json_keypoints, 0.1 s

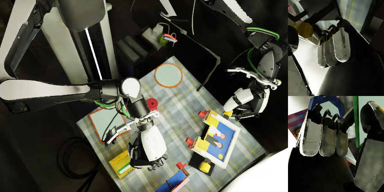R 488 -165 121, -1 -6 -100, -100 3 0, 5, tips 45 87 64, 45 56 69, 24 75 6, 38 73 -9, 50 73 -26. L 553 179 121, 20 -97 -11, 43 19 -88, 25, tips 38 -97 71, 39 -45 74, 23 -73 11, 38 -72 -3, 48 -73 -18. Camera 631 -245 924, -34 26 -90, 61 79 0
{"right": {"points": [488.3, -158.4, 241.3, 500.3, -165.8, 121.4, 475.0, -165.1, 121.5], "thumb": [44.8, 87.0, 63.6], "index": [45.0, 55.8, 68.9], "middle": [23.9, 75.5, 5.6], "ring": [38.2, 72.9, -8.7], "little": [49.7, 72.7, -26.0]}, "left": {"points": [528.2, 295.5, 133.8, 562.3, 183.0, 100.9, 542.9, 174.5, 140.3], "thumb": [38.4, -97.1, 71.4], "index": [38.9, -45.5, 74.0], "middle": [23.0, -72.8, 11.4], "ring": [38.1, -72.5, -3.5], "little": [47.6, -73.1, -18.3]}}

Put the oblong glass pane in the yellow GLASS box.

{"right": {"points": [488.5, -155.4, 231.7, 506.9, -163.1, 111.7, 466.7, -162.3, 112.2], "index": [45.0, 55.7, 68.9]}, "left": {"points": [528.3, 295.6, 133.7, 557.2, 180.8, 111.8, 548.5, 176.9, 129.4], "thumb": [38.4, -97.0, 71.3]}}
